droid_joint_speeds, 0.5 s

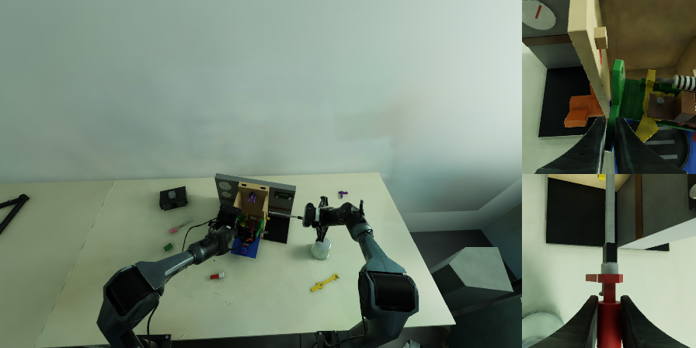R joints -5 97 -64 32 44 -106, 391 -259 149, 42 32 -85, 91 -22 36, 17. L joints -42 108 -66 54 25 -69, 397 39 125, 68 -14 -72, -29 -95 -9, 9. Camera -54 -41 936, 66 -3 -75, -3 -100 1

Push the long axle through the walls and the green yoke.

[0.00, 0.00, 0.00, 0.02, 0.01, -0.01, 1.00, 0.00, 0.00, 0.01, 0.00, -0.01, -0.01, 1.00]
